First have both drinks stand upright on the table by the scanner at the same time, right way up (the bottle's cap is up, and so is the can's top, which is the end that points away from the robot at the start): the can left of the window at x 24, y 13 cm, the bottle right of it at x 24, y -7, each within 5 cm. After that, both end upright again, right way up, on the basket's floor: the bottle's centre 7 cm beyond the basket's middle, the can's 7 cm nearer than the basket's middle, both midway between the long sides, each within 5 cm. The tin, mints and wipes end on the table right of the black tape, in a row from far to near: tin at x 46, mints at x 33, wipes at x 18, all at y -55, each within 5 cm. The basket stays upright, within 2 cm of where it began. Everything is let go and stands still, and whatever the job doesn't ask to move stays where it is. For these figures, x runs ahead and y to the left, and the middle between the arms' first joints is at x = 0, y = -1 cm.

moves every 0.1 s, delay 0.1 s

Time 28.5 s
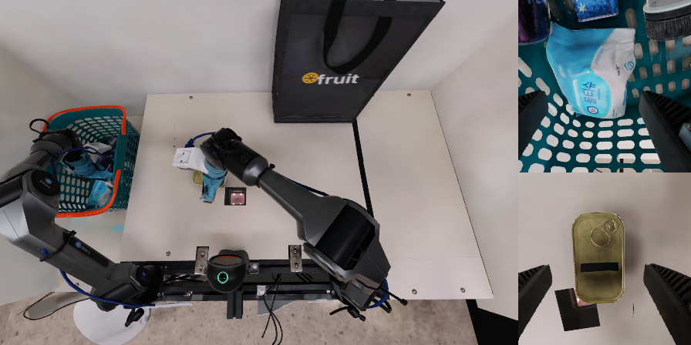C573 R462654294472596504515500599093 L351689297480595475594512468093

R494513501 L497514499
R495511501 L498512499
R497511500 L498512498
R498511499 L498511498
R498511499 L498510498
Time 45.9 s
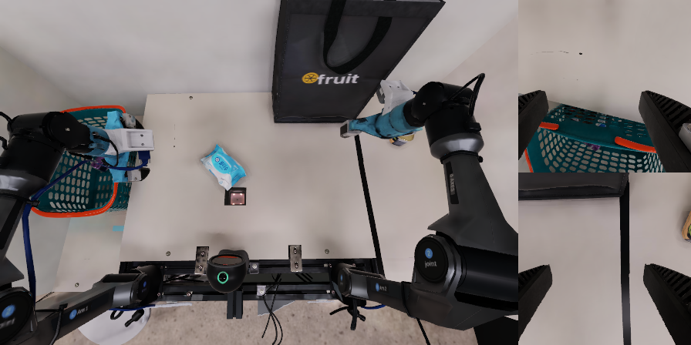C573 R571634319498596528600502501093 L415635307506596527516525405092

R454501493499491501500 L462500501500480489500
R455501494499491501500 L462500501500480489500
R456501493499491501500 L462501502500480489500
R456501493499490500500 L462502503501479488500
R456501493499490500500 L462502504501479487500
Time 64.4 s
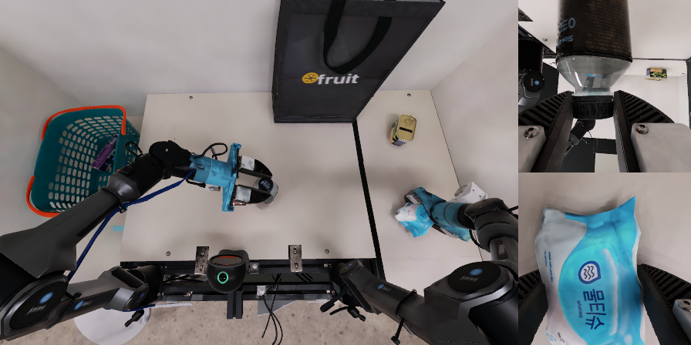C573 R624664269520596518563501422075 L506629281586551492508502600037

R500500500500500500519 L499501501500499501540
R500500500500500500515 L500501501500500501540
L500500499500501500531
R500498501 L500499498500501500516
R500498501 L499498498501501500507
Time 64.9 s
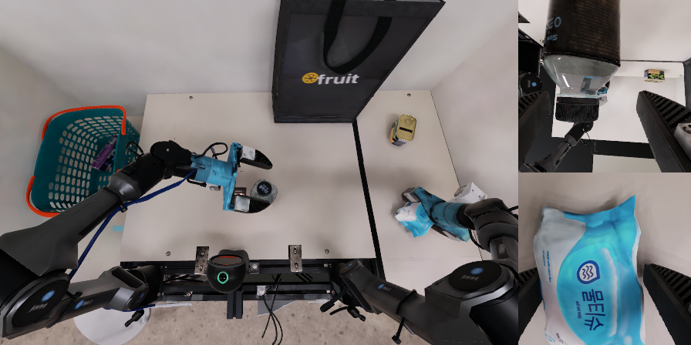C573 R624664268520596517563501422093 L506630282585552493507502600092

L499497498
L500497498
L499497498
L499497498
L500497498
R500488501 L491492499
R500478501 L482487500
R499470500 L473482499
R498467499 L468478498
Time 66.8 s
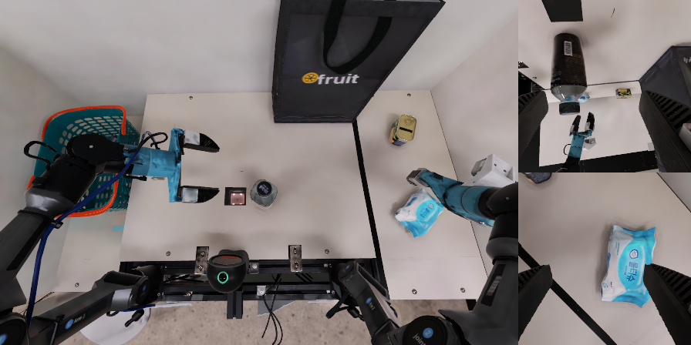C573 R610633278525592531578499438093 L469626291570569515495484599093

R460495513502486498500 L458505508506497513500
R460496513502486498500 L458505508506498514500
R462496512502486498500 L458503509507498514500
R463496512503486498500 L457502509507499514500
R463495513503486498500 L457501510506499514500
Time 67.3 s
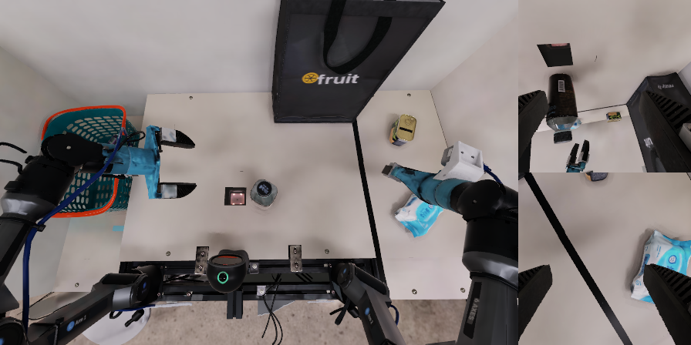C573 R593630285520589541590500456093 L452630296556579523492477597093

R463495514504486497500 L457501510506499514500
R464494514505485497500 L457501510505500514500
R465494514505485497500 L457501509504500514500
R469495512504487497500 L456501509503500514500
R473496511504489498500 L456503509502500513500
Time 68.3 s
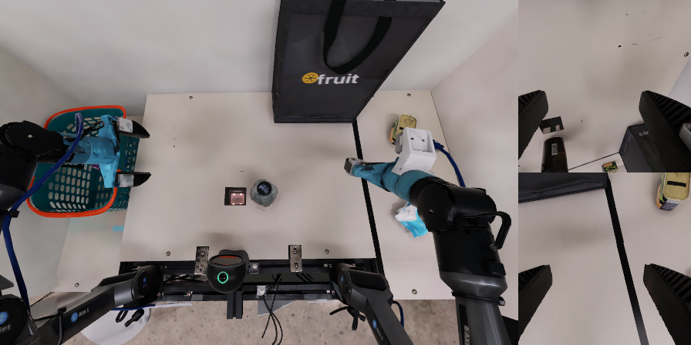C573 R571625294509584554599500483093 L418633305525591532498468595093

R501503498 L455503508499501513500
R501503498 L455503508499501513500
R501503499 L455503507498501513500
R501503499 L455503508498501513500
R501503499 L455504508497501512500
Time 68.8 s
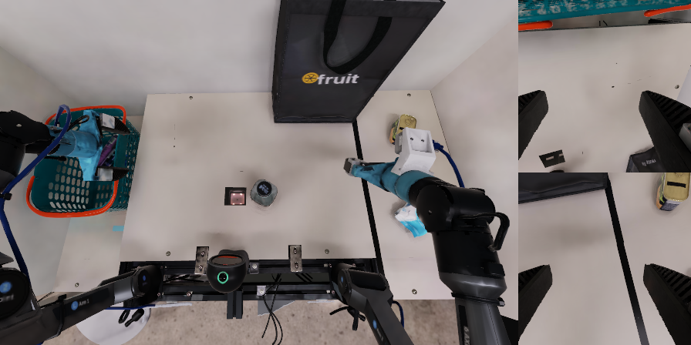C573 R571625293509584554599500483093 L401636309512595530503470595093

R501503499 L456505508496501512500
R501503499 L456507508496501512500
R501502499 L457510507495501511500
L458512507494501510500
L459515508494501510500
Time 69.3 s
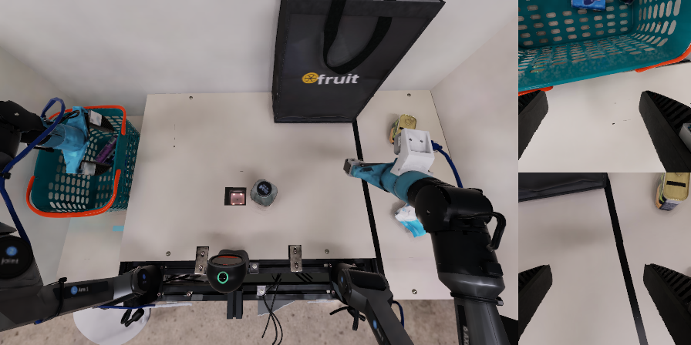C573 R572626293510584554599499483093 L385642313499597524507476597093

L461518508494501509500
L464521508494501509500
L465522509494501509500
L467524511495500508500
L468525512495500508500
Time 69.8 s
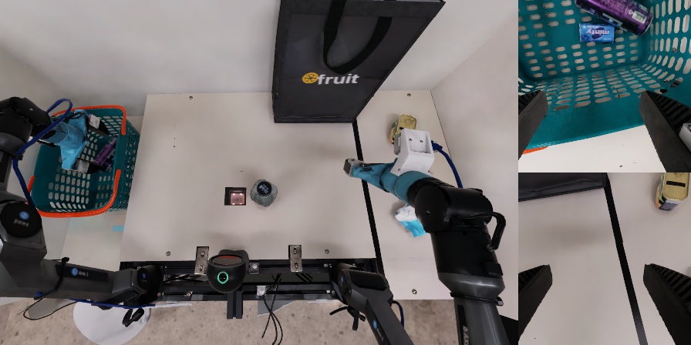C573 R572626293510584554599499484093 L372653317491599513510488599093

L470526511496500508500
L471527511496500508500
L473528510496500507500
L474529510497500507500
L481517507498500505500
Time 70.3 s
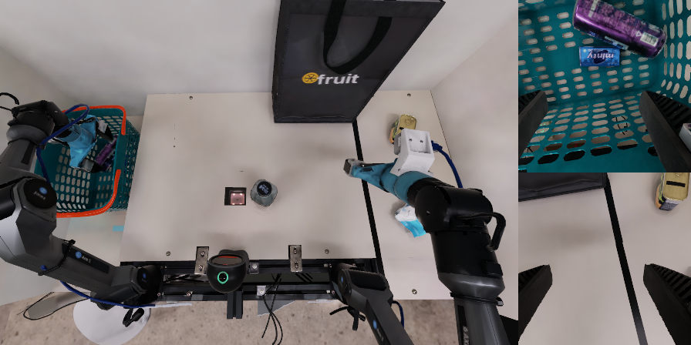C573 R572626293510584554599499484093 L364669320485599505512497599093

L484514507499499505500
L485513506500499505500
L485514506500499505500
L488508505501500504500
L489506504501500503500
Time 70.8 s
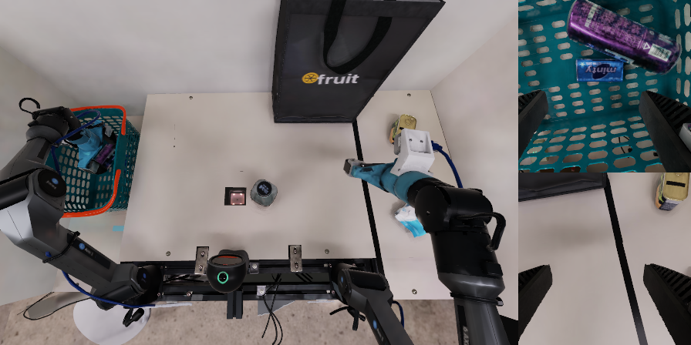C573 R572626293510584554599499484093 L360678321482598502512500599093

L490504504501500503500
L491505503501500503500
L491504503501500503500
L491502503501500503500
L492503502
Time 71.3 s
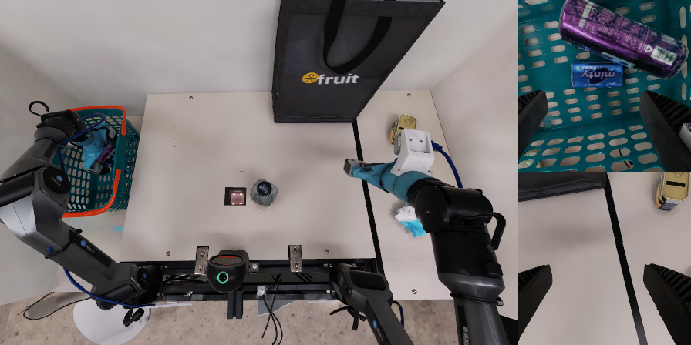C573 R572626293510584554599499484093 L360682322482598503513500599093

L493503501
L493502501
L493499500
L494498499
L494497499
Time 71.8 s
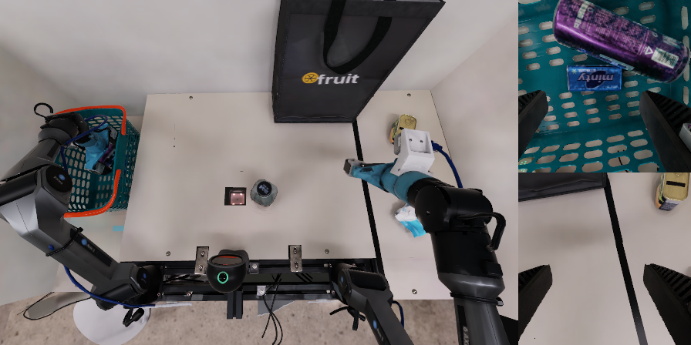C573 R572626293510584554599499484093 L359684323481598503513499599093

L495497498
L495497498
L495496498
L494496498
L494496498
L495496498
L495496498
L495496498
L494496498
L494496498
L495496498
L495496498
L495496498
L494496498
L494496498
L494496498
L495496498
L495496498
L496497499
L496497499
L496496499
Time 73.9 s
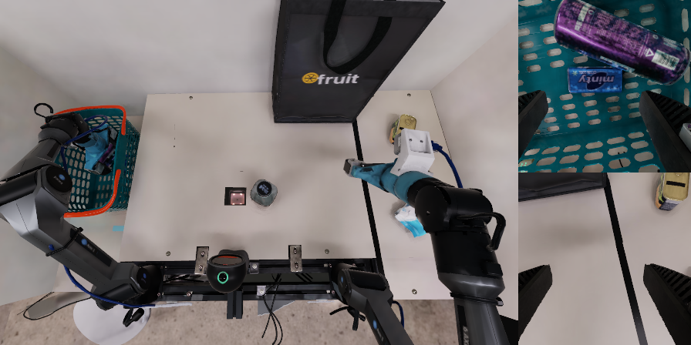C573 R572626293510584554599499484093 L359684323481598503513499599093

L497497499
L495506499500501501500
L493516500500503501500
L492523500500504501500
L494525499500505500500
L495516499500504501500
L496513500500503501500
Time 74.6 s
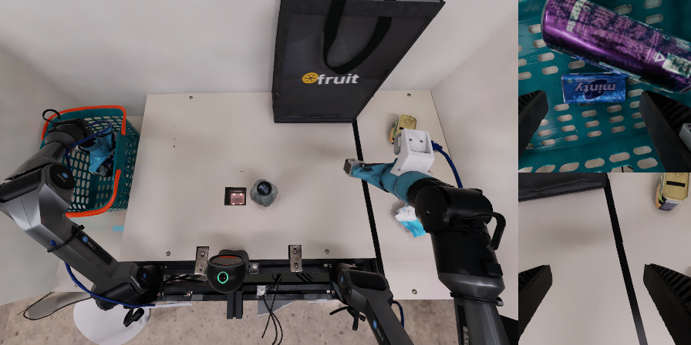C573 R572626293510584554599499484093 L357692323481598504516499599093

L497511501
L497509500
L498509500
L498507500
L498507499
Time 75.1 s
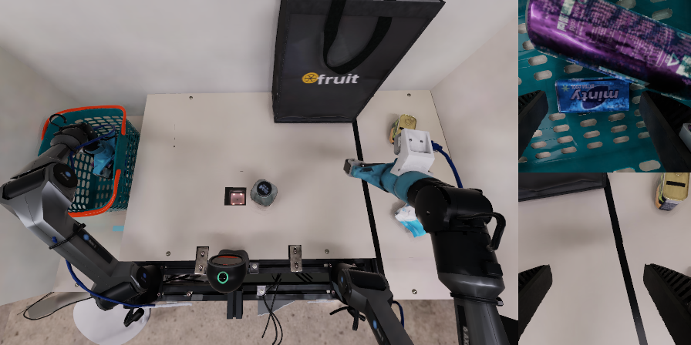C573 R572626293510584554599499484093 L357697323481598504516499599093

L498508499
L498505499
L498505499
L498505499
L497503499
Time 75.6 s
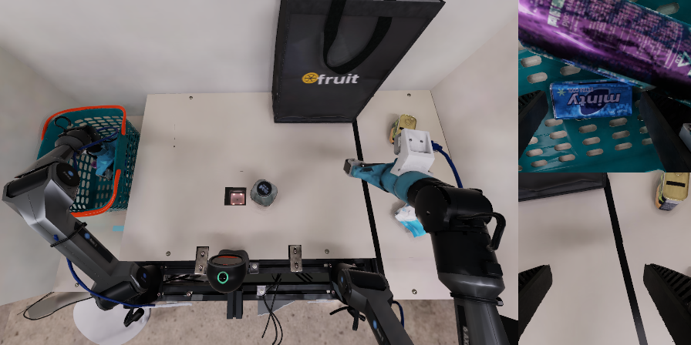C573 R572626293510584554599499484093 L357700323481598505517499599093

L498502499
L498500499
L497499499
L498498499
L498498499
L498498499
L497498499
L497498499
L498498499
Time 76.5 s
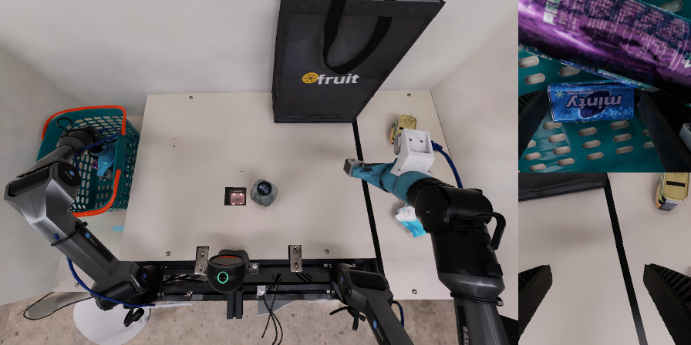C573 R572626293510584554599499484093 L357701323481598504517499598093

L498498500
L498498500
L498498500
L498498500
L498498500
L498498500
L498498500
L498498500
L499498500
L499498500
L499498500
L499498500
L499498500
hold
L499499500500500500460
L500499500500500500460
L500499500500500500460
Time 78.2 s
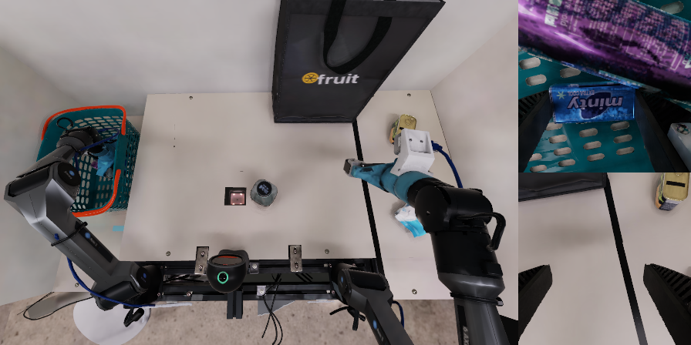C573 R572626293510584554599499484093 L356701323481598504517499598079

L500499500500500500460
L500499500500500500460
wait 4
L503490498
L505482497
L507474496
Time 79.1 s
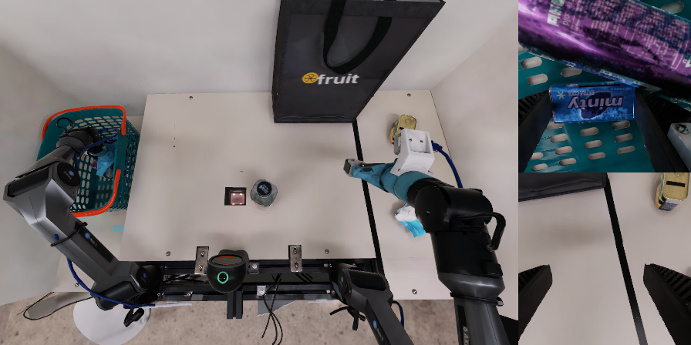C573 R572626293510584554599499484093 L357699322480598504517499598079

L509469496
L512464495500501500490
L514461494500503499490
L514460494501504499490
L514459494501504499490
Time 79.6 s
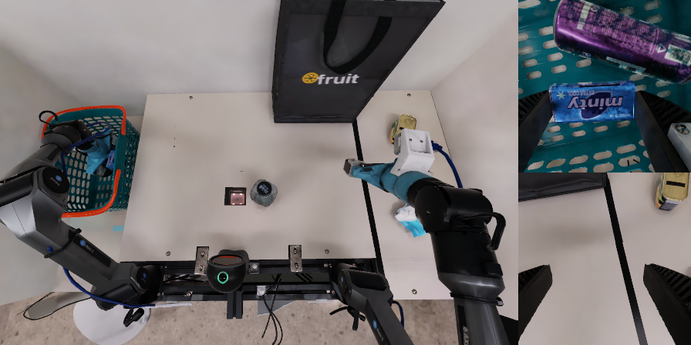C573 R572626293510584554599499484093 L358684320479598506518498598079

L514459494501505499490
L514459494501506499490
L515459494502507499490
L515460494502507499490
L517460495502508500490
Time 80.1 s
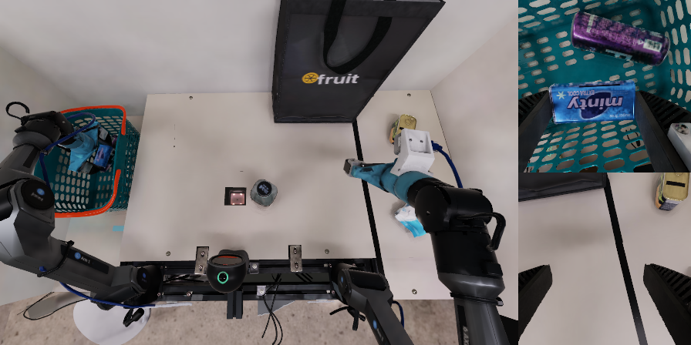C573 R572626293510584554599499484093 L361666318479597511524495597079

L518460495502508500490
L521461495502510500490
L523462495502511500490
L528465494501512500490
L531467495501513499490
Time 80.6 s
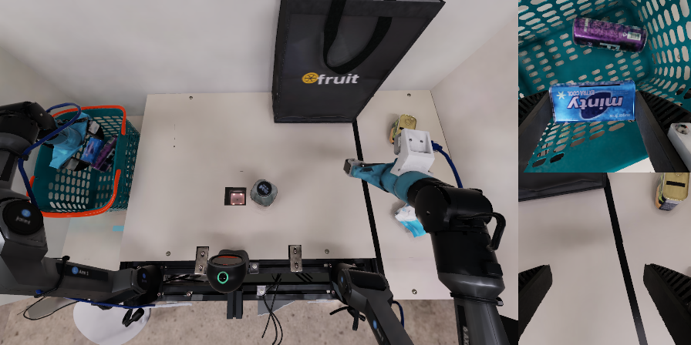C573 R572626293510584554599499484093 L366651316478596516535492594079

L536472495500514499490
L540477495500515499490
L544483496499515500490
L546488496499516500490
L547492496498516500490
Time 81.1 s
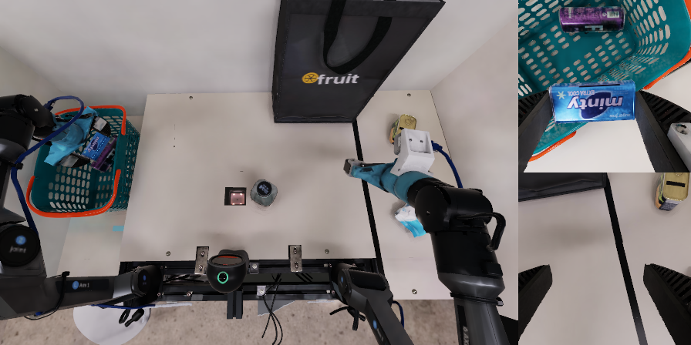C573 R572626293510584554599499484093 L380640314481596521551492585079

L546494496498516500490
L546497496498516500490
L546498496498516500490
L546500496498515500490
L546501496498515500490
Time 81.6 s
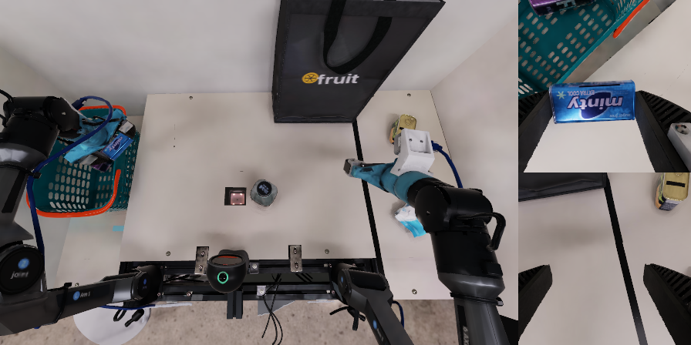C573 R572626293510584554599499484093 L400638313486596523569493572079

L545502495498515500490
L545502495498515500490
L544502495498515501490
L544503494498515501490
L544504494498515501490
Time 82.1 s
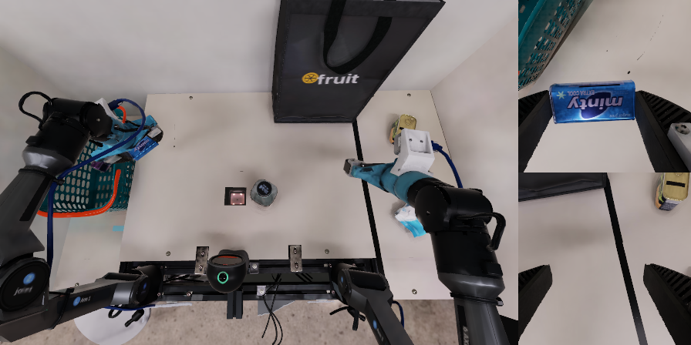C573 R572626293510584554599499484093 L416639312490597523581495558079

L544504494498515501490
L543504494498515501490
L543506494498515501490
L543508493497515501490
L543509493497515502490
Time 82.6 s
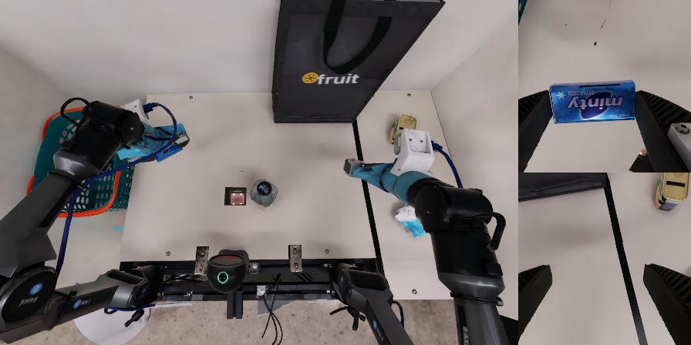C573 R572626293510584554599499484093 L436641310494597523592496539079

L544509494497515502490
L544507495498515502490
L544507496499515501490
L544508495499515501490
L544509495499515502490
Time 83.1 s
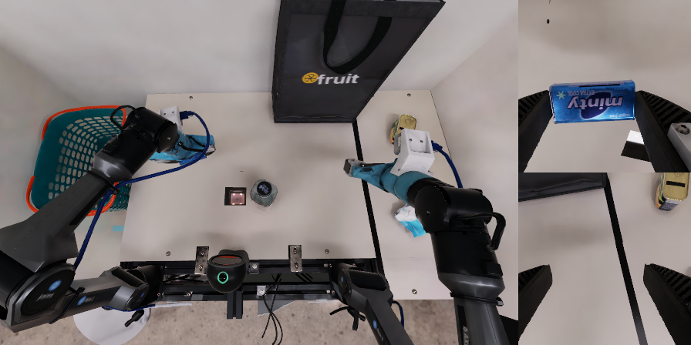C573 R572626293510584554599499484093 L452645307496598521598499521079

L544510496499514501490
L543513496499514501490
L542516497500514501490
L540521497500513501490
L535523499501511500490
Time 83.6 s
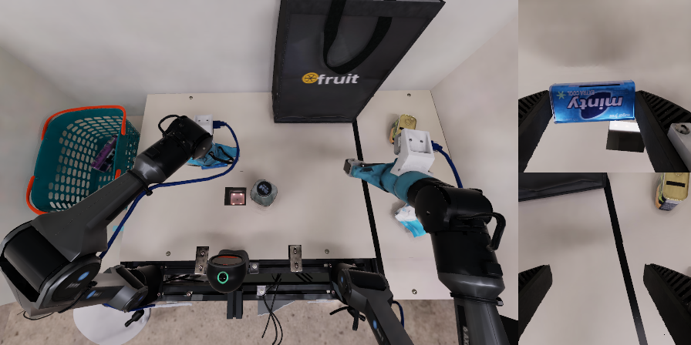C573 R572626293510584554599499484093 L468651304497598518600502503079

L526517501501508500490
L518516502501506500490
L513517501501505500490
L511515502501504499490
L508516501501503500490
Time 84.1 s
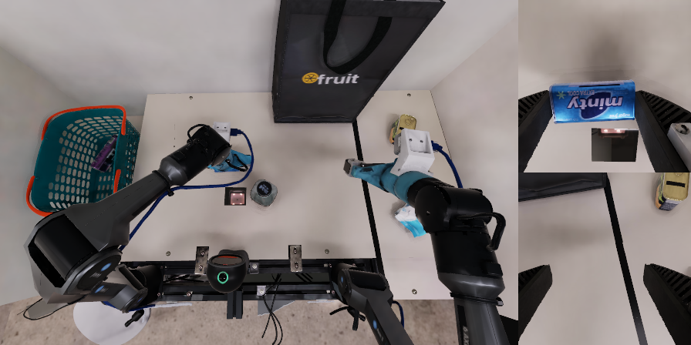C573 R572626293510584554599499484093 L474658304499598519600502497079

L506515500
L505514499
L505513499
L505512500
L505512500
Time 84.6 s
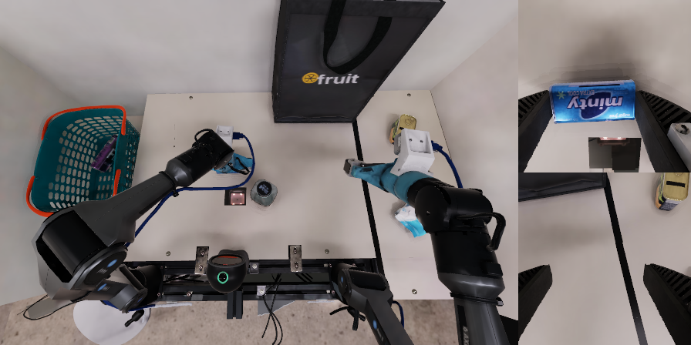C573 R572626293510584554599499484093 L474663304498598519600503495079

L505511499
L504508499
L504505499
L504504499
L504504499
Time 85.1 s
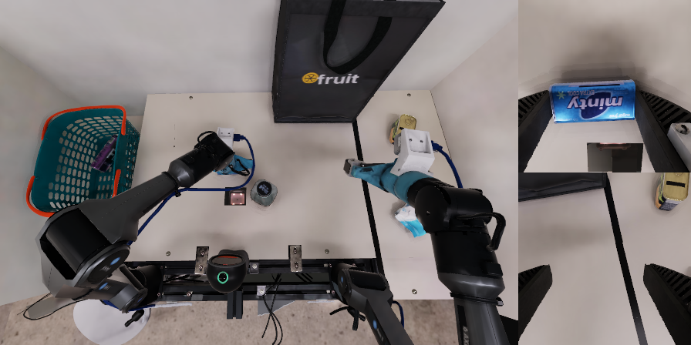C573 R572626293510584554599499484093 L474665304498598519600503495079

L504503499
L505503500
L505503500
L504503500
L504503500
L505503500
L505502500
L505503500
L505503500
L504502500
L505502500
L505502500
L505502500
L505502500
L505502500
L504502500
L503501501
L502501501
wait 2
L501501500500500499515
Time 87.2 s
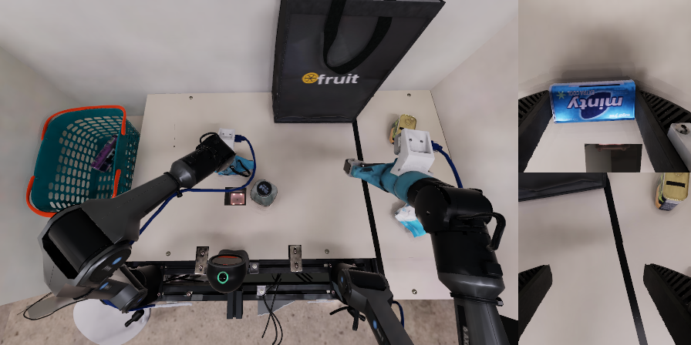C573 R572626293510584554599499484093 L475665304498598519600503494079

L501501500500500500515
L501501500500500500513
hold
hold
hold
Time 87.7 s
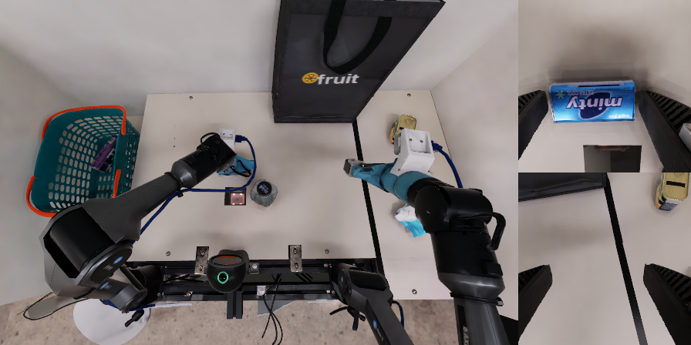C573 R572626293510584554599499484093 L475666304499598519600503494093

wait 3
L500488500
L500478500
L497467500
L493461499
L483461500500502501500
L474464501
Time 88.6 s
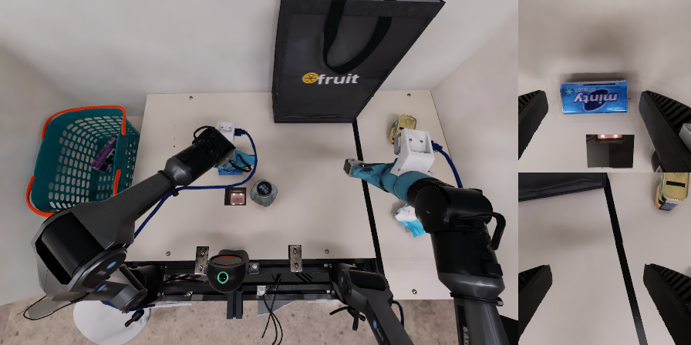C573 R572626293510584554599499484093 L475655305499598521600503493093

L465471503500502502500
L460476505500502502500
L457481505500503502500
L454486503500503503500
L453491501499503504500
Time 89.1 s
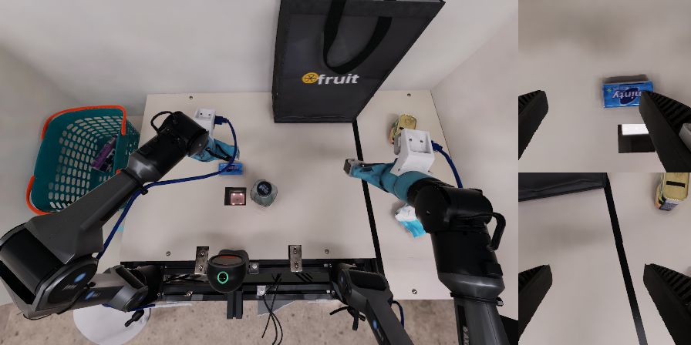C573 R572626293510584554599499484093 L461645309498597524599505490093

L454493500499502504500
L453494501499503505500
L453494501499503505500
R489500504499494501500 L452494501499503505500
R477499508498489501500 L452494501499503505500
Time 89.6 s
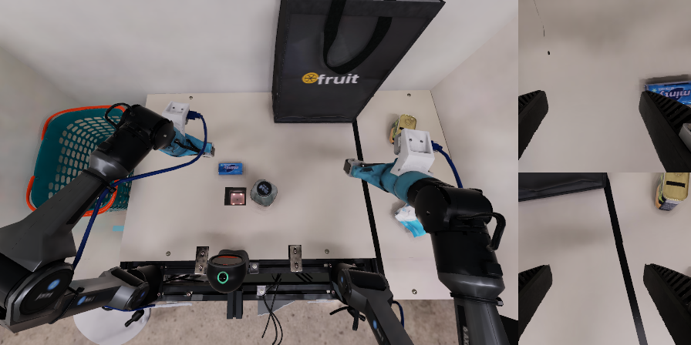C573 R571626293510584554599499484093 L443642311494597524599509487093

R466499512497483501500 L452494501499503505500
R460498514496481501500 L452495500498502506500
R458499514495481501500 L452495500498502506500
R457499514495481501500 L452495499498503506500
R457499514495481501500 L452495499498503505500
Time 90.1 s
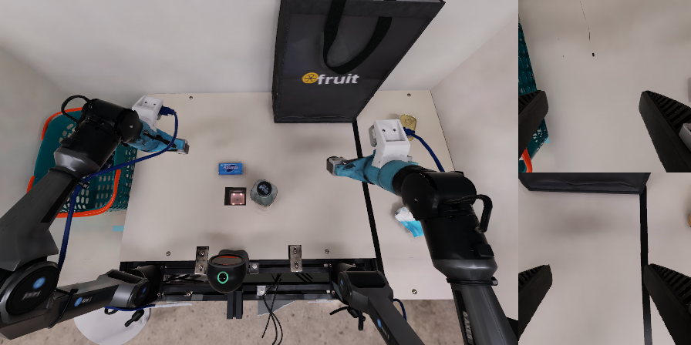C573 R557625299496586551600498510093 L425640313489596524598515484093

R457499513495481501500 L453494499498503505500
R456499512496481501500 L453494500498503505500
R456500512496481501500 L454493500499502506500
R456500511496480500500 L454493501499502506500
R456500511496480500500 L454493501499502506500
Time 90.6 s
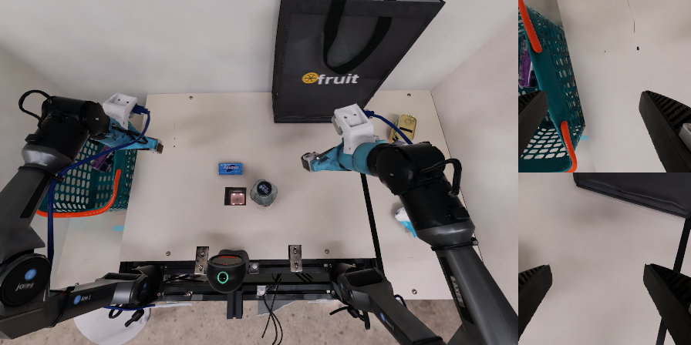C573 R539625304484588545593499536093 L407639314483596523596521481093

R456500510496481500500 L454494502498503505500
R456501510497481500500 L454496502498503505500
R456502508497481500500 L454499502497503505500
R456502508497480500500 L454500502496502505500
R455503506497480500500 L454500502496502505500
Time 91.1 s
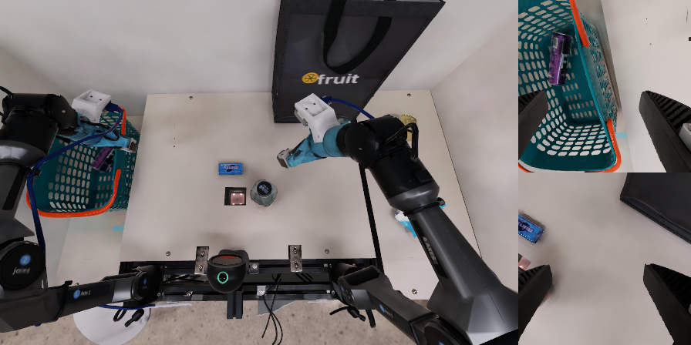C573 R522625309474589536580499560093 L388637316478595522593527477093

R455504505497479499500 L455501502496502505500
R455506502498478499500 L455505500495502505500
R456508500498478499500 L455508500494502505500
R456511498498477498500 L456512501493502505500
R457512496498476498500 L458516502492502505500
